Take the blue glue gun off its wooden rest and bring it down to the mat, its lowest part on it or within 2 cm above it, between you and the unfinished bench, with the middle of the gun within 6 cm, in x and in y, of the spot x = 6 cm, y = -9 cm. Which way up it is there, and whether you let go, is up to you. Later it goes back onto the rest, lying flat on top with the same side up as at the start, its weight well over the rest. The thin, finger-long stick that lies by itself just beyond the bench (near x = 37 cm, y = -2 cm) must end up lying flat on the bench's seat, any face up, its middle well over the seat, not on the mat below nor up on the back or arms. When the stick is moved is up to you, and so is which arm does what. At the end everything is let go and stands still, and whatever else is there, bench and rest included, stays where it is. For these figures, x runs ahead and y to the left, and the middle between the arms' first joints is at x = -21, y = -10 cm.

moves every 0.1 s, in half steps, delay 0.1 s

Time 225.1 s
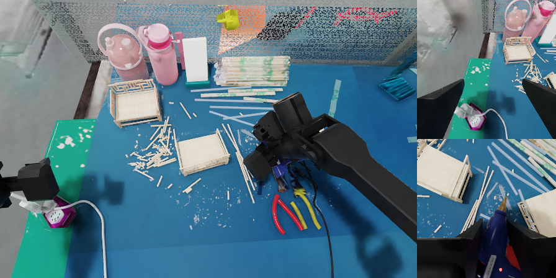C568 R539657311473591531576500565028 L411618286493569572600501509086

R576502604500522500490
R571502597500520500490
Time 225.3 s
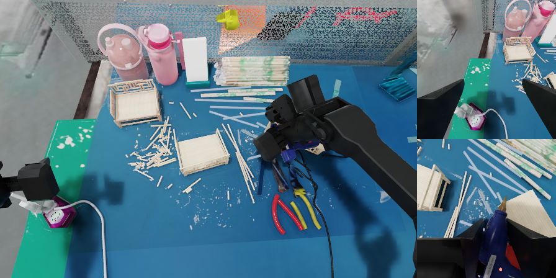C568 R547658322476591533581500558028 L411618286493569572600501509086

R568502592500520500490
R550520565500514500490
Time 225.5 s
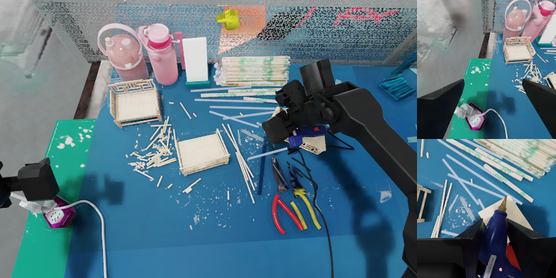C568 R554658331478591535585500552028 L411618286493569572600501509086

R532536542498508500490
R513544518
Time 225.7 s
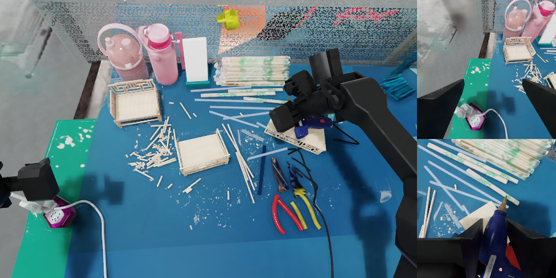C568 R559660337480591536588500548028 L411618286493569572600501509086

R503538505
R498530498
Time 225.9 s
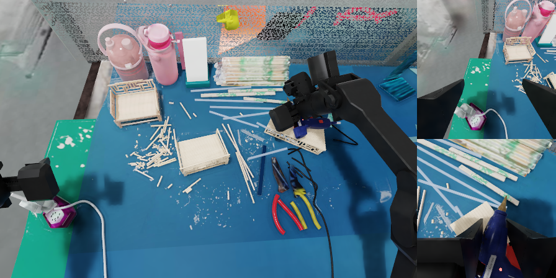C568 R560665339481592535588500547028 L411618286493569572600501509086

R498524500
R500512500
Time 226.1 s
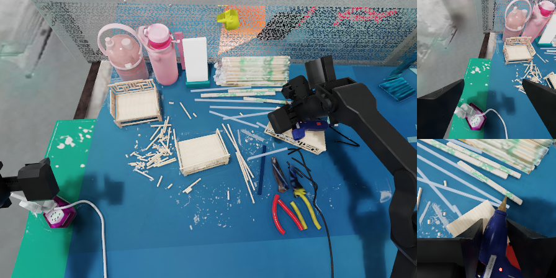C568 R560667339481592535588500547028 L411618286493569572600501509086

R500506498
R500504498
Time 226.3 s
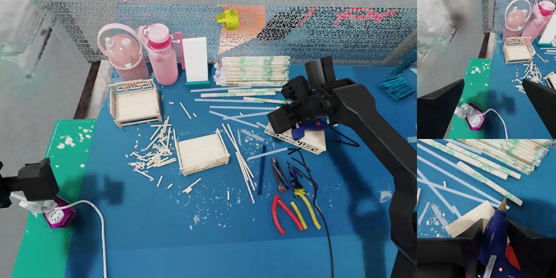C568 R560668339480591536588500547028 L411618286493569572600501509086

hold
R498504498
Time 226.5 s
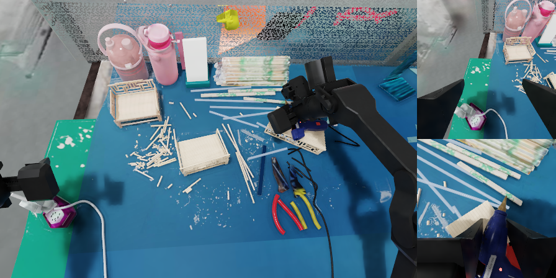C568 R560668339480591536588500547028 L411618286493569572600501509086

R500506498
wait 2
R500502500500500502514 L516508513
R500502500500500502513 L534518526500500498500
R498500498500500500529 L561532549499500496500
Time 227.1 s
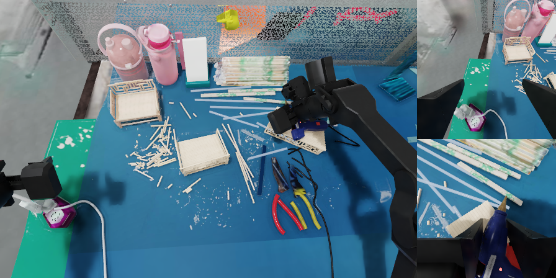C568 R560668339480591536588501547034 L413619288494569572600501508086

R500500498500500500515 L575540561499498494500
R500478500500500500509 L588546571
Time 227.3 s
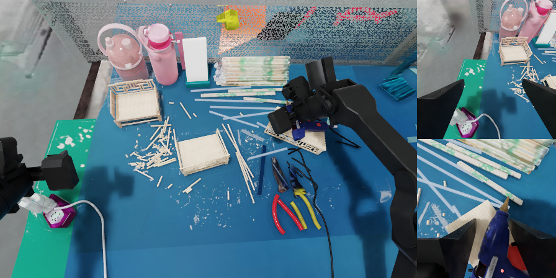C568 R560668339480591536588501547053 L420623293494569572600500508086

R500454502 L591548574501498494500
R505432493 L593548576501498494500
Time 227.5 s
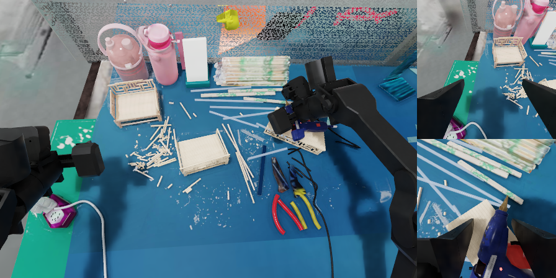C568 R560666338480592535588501547055 L429628300495569572600499509086

R513424482 L595546576499498494500
R523420459 L595546576499498494500
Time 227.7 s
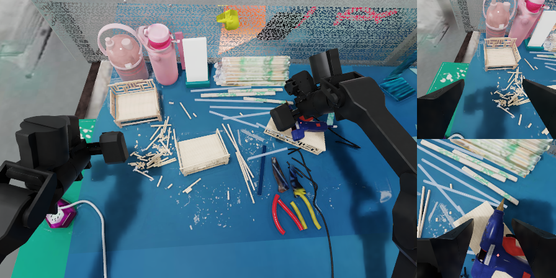C568 R560660337480592535588501547055 L438633308496570572599497510086

R534416443 L593548576501498494500
R531432446 L593548576501498494500
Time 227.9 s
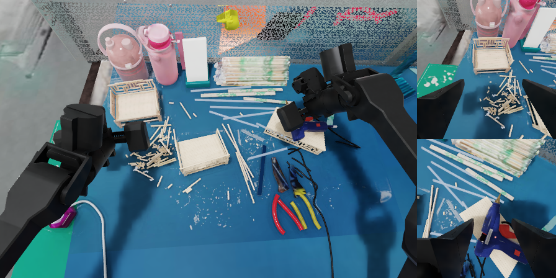C568 R563652333480592535588501547055 L447638315496570571599495510086

R523446459 L595548576499498496500
R511470480 L595548576499498494500
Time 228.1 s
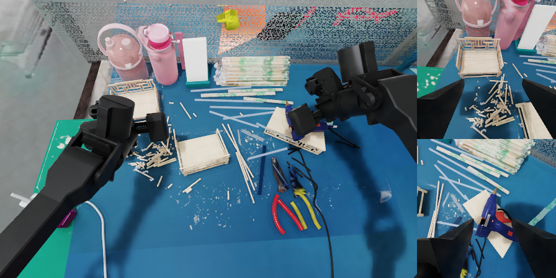C568 R566645328480591535588501547055 L457643323497570571599494511086

R503488494 L595548575501498494500
L589550574501498494500
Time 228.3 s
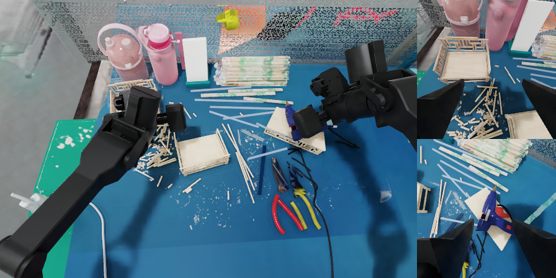C568 R567643326480591535588501547055 L466648331498570571599492511086

R502496502 L586552571499498494500
R500494502 L566554555
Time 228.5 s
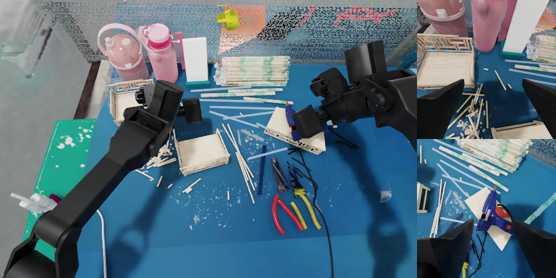C568 R567643326480591535588501547055 L475654338498570571599490512086

L546558542498498500500
L524556526497498504500
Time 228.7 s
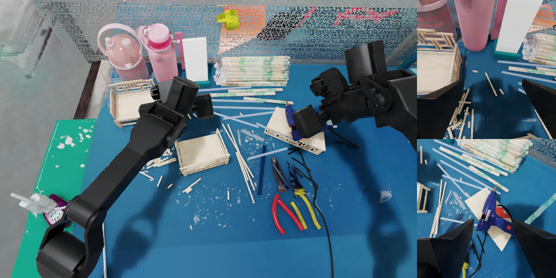C568 R567643326480591535588501547055 L481660343499571571599489512086

L512554516
L503532509
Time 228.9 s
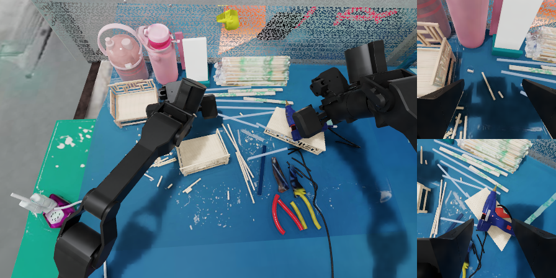C568 R567643326480591536588501547055 L483666345497571570599491513086

L502510502
hold
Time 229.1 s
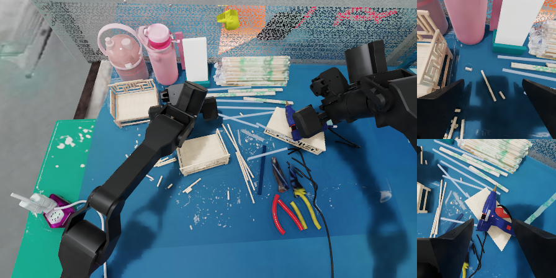C568 R567643326480591536588501547055 L483669346497572570599491513086

hold
hold
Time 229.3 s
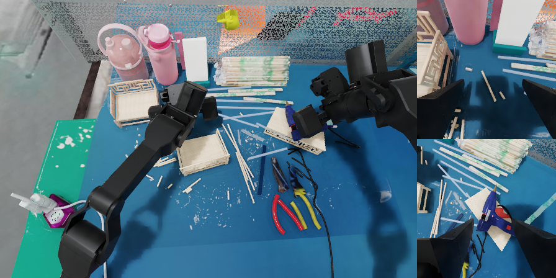C568 R567643326480591536588501547055 L483669346497571570599491513086

hold
L500514502500500502465
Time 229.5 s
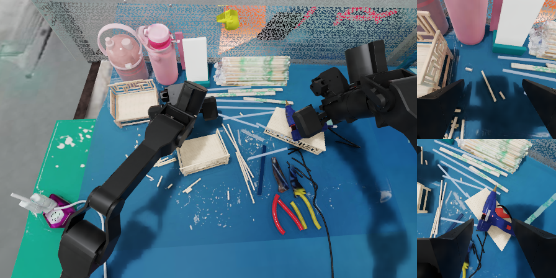C568 R567643326480591536588501547055 L483669346497571570599491513086

L495528503500498502465
L497536504500500502460
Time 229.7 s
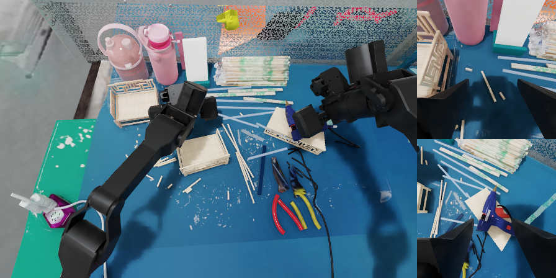C568 R567643326480591536588501547055 L483670346497571570599491513061

L497536504500500502479
L499526506
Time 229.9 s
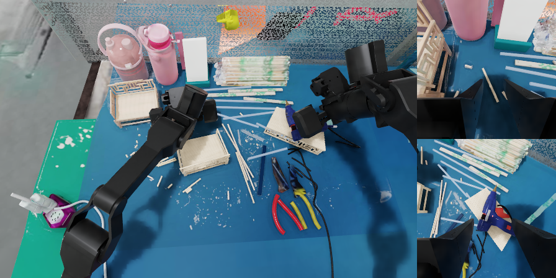C568 R567643326480591536588501547055 L483674346496571570599492514029

L499520506
L499518504498500500500
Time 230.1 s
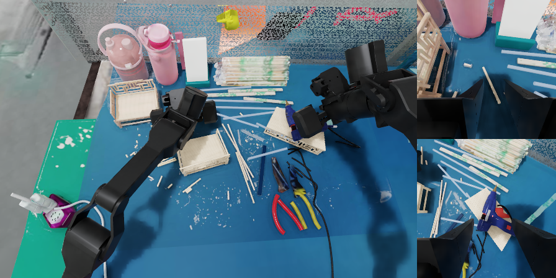C568 R567643326480591536588501547055 L483676347496571570599492514028

L501516504
L499510504
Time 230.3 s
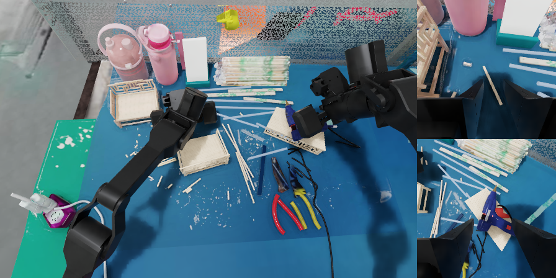C568 R567643326480591536588501547055 L483678347496572570599492514028

L502504500
hold
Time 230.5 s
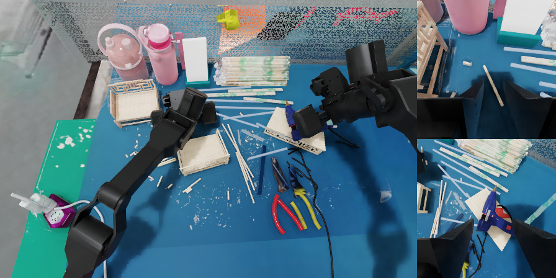C568 R567643326480591536588501547055 L482678347496572569599492514028

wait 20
L500502500
L500504502500502500500
L500510500
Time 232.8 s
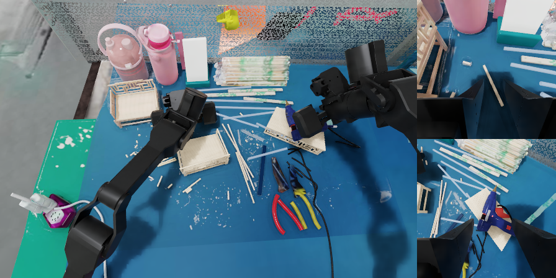C568 R567643326480591536588501547055 L483679347496572569599492514028

L500508500
L500508500
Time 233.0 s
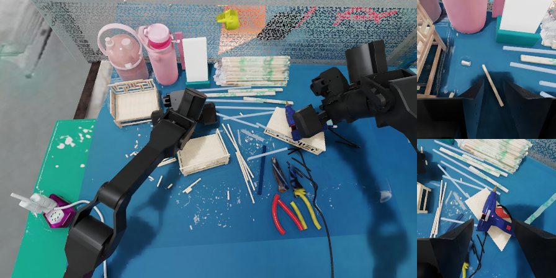C568 R567643326480591536588501547056 L483679348497572569599492513028

L500510500
L500500500
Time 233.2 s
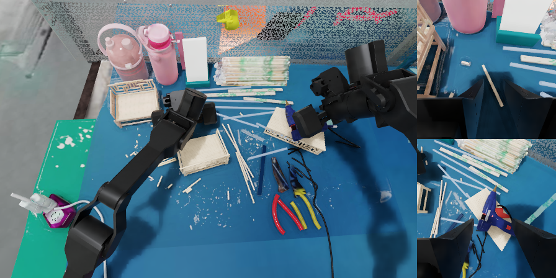C568 R567643326480591536588501547056 L483679348497572570599492513028

L500500500
L500504500
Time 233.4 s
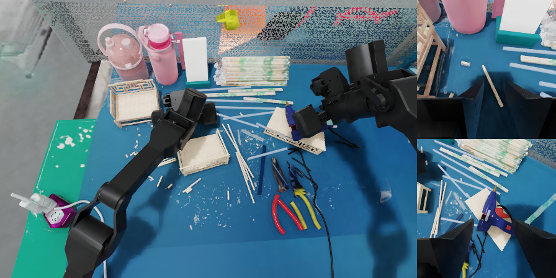C568 R567643326480591536588501547056 L483679348497572570599492513028

L500504500
L500504500
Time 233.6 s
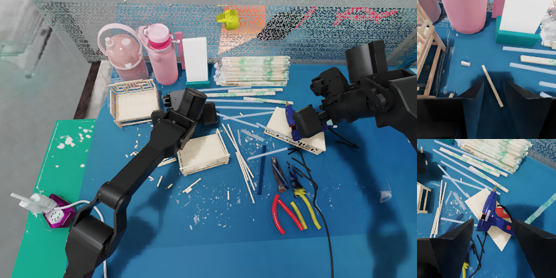C568 R567643326480591536588501547056 L483679348497572570599492513028

L500504500500500500493
L500504498500500500493
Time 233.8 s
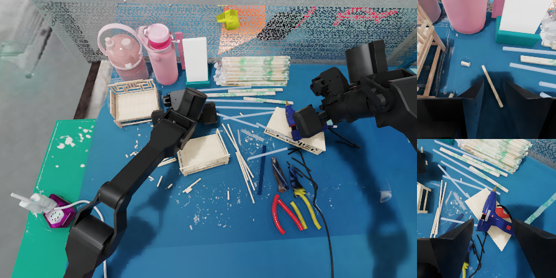C568 R567643326480591536588501547056 L483679348497572570599492513026

L500506498500500500490
L500506500
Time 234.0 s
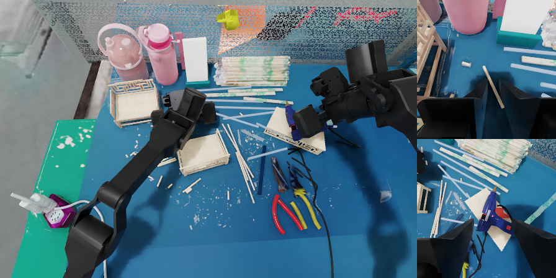C568 R567643326480591536588501547056 L483679348496571570599492513018

L498506500500500500490
L500504498
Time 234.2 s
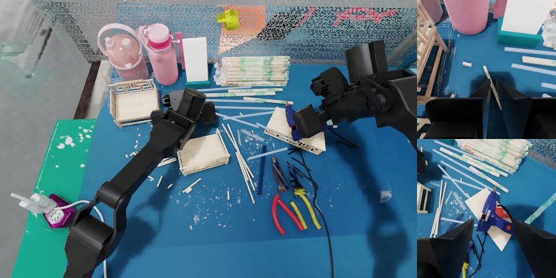C568 R567643326480591536588501547056 L482679348496571570599492513011

L498506498498500500488
L502504498
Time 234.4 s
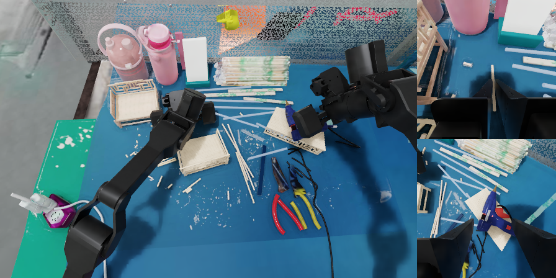C568 R567643326480591536588501547056 L482679348496571570599492514003

L504504499
L502504498
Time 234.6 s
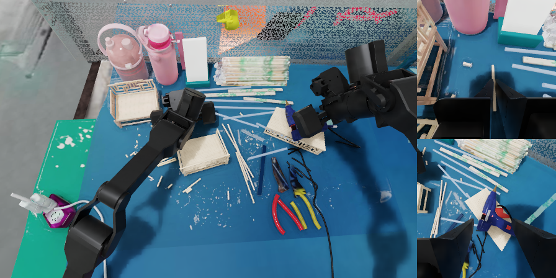C568 R567643326480591536588501547056 L482679348496571570599492514001

hold
L500504498
L500496498
L500486498
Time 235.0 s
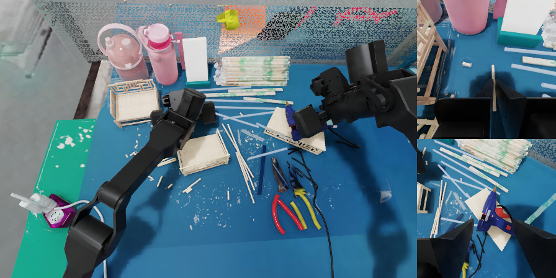C568 R567643326480591536588501547056 L482679348496571570599492513001

L499470494
L495456493504500501499
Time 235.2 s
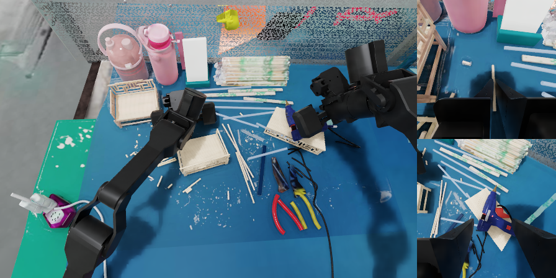C568 R567643326480591536588501547056 L483679347497572569599492513001

L493446493
L491442492504500499499
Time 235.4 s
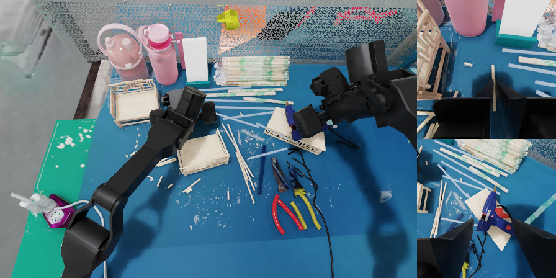C568 R567643326480591536588501547056 L482675346497572570599492513001

L497462495
L498484500
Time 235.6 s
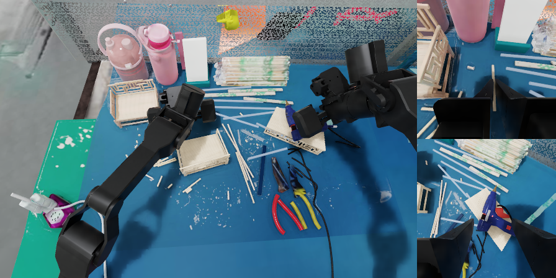C568 R567643326480591536588501547056 L482670346497571570599492512001

L500496502
L500496502
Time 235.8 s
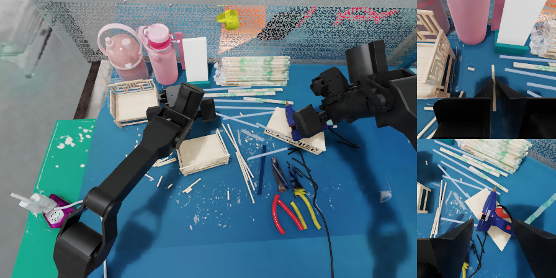C568 R567643326480591536588501547056 L482669345497571570599492512001

L500494502
L500492502
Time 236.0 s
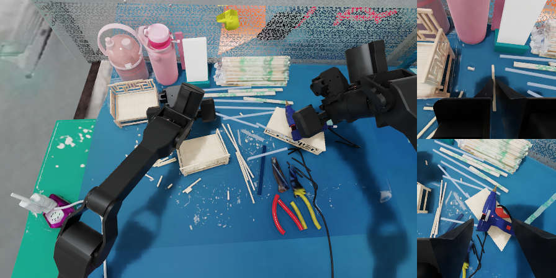C568 R567643326480591536588501547056 L482670346497571570599492512001

L500494502
L500496502
hold
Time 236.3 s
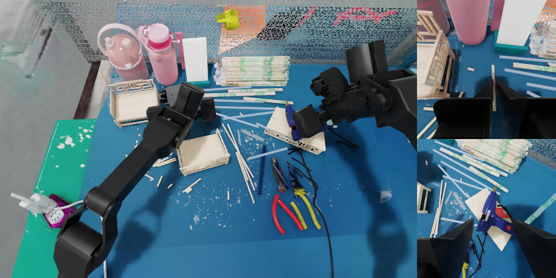C568 R567643326480591536588501547056 L482669346497571571599491512001

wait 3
L499478496
L500458490502502498499
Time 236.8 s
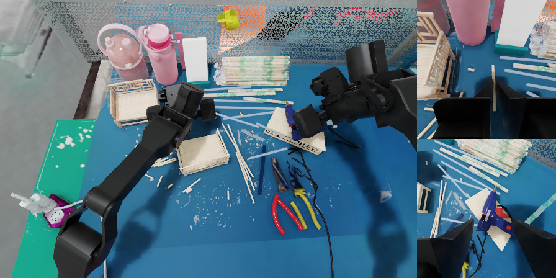C568 R567643326480591536588501547056 L482669346497571571599491512001

L508446467494502497499
L518448442486502500499
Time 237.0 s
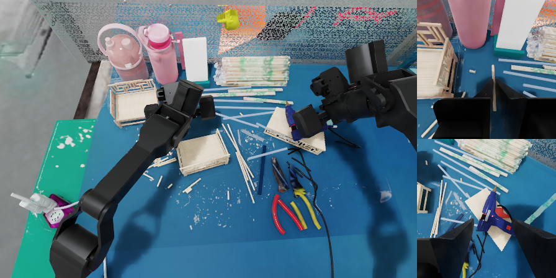C568 R567643326480591536588501547056 L482663344498571571599491512001

L529470420478504500499
L537490413473502502499
